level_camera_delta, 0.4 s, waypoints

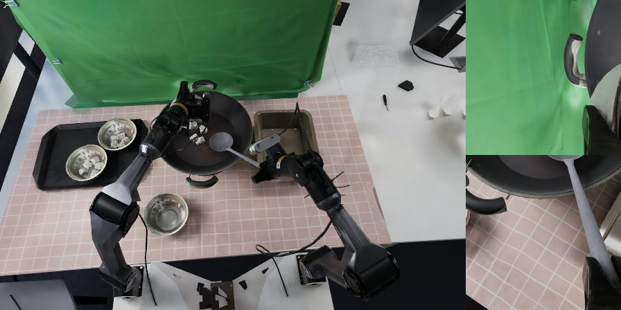R 85 772 359, -35 86 37, 82 9 57, 15. L -143 754 613, 15 53 84, -6 85 -52, 8. Camera 1026, -1 89 46, 100 1 0

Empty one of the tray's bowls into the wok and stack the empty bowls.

R500500501500501501485 L548495472528530547492
